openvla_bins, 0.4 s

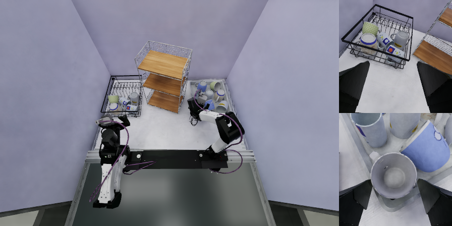R 242 -48 1036, 42 -42 81, 88 41 -25, 91. L -327 31 800, -21 -83 52, 95 -30 -9, 91. Camera 956, -1 -50 -87

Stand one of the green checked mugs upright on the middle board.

131 126 134 128 128 128 255 128 128 128 128 128 128 254
